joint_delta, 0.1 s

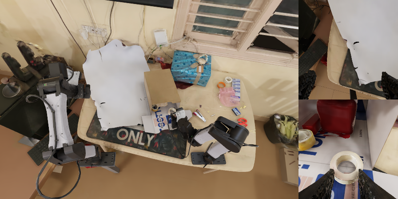R joints 49 91 10 53 28 15, 272 -144 42, 87 27 -41, 29 -96 0, 37. L joints 13 78 99 -85 6 10, 274 379 299, 45 0 -89, 2 -100 1, 94. Camera -152 44 977, 50 -2 -87, -1 -100 2

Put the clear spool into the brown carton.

R464556551494498500489
